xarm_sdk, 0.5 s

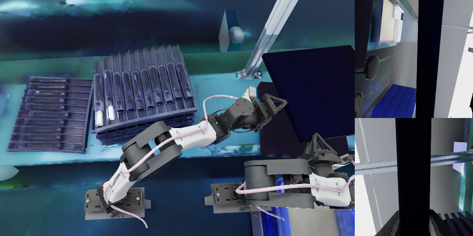R 146 -433 364, 99 -11 -12, -12 6 -99, 19. L 252 -336 350, 25 -95 -17, 15 -14 98, 90. Camera -31 5 1065, 35 -2 -93, -5 -100 0
right.set_servo_cartesian([146.3, -433.2, 364.0, -97.0, 2.5, -96.8])
right.set_gripper_position(182)
left.set_servo_cartesian([251.7, -336.2, 349.8, 100.0, 6.2, 15.7])
left.set_gripper_position(850)

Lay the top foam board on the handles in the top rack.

right.set_servo_cartesian([146.5, -432.6, 383.8, -94.1, 1.1, -96.7])
right.set_gripper_position(0)
left.set_servo_cartesian([269.9, -392.3, 359.7, 96.9, 6.0, 16.3])
